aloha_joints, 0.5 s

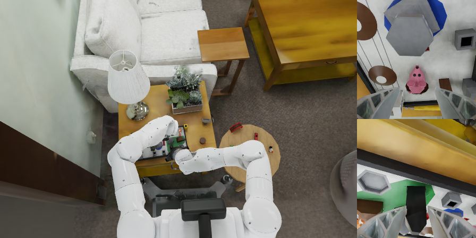R joints -24 -74 -21 -91 -70 -10 52, 419 71 67, 45 21 -87, -42 91 0, 31. L joints 8 -74 40 -62 -21 46 -55, 475 217 75, 5 41 -91, -100 7 -2, 39. Camera 17 59 1433, 40 -2 -92, -7 -100 -1
[0.131, -1.295, 0.700, -1.087, -0.363, 0.804, -0.968, 0.36, -0.425, -1.298, -0.373, -1.586, -1.225, -0.176, 0.907, 0.28]

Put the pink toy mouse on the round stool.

[0.180, -1.413, 0.766, -0.962, -0.336, 0.815, -1.024, 0.37, -0.424, -1.297, -0.371, -1.587, -1.223, -0.175, 0.908, 0.28]
